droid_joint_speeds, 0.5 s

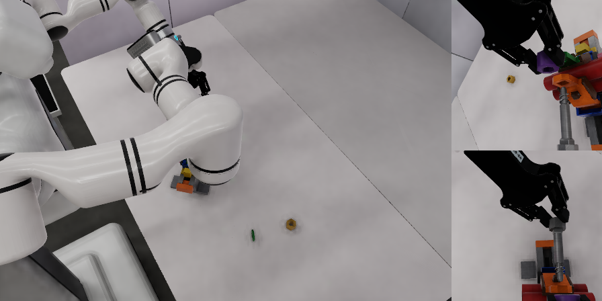R joints 79 86 -144 -99 66 65 49, 344 15 193, 27 27 -92, 71 -71 0, 26. L joints -38 -103 76 55 106 82 -31, 422 96 164, 18 -73 -66, -49 51 -70, 22. Camera 115 -540 935, 29 50 -82, 86 -51 0

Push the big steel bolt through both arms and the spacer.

[-0.07, 0.05, -0.06, 0.01, -0.12, -0.06, 0.02, 0.79, 0.05, -0.02, 0.01, 0.11, 0.02, -0.01, -0.08, 0.86]
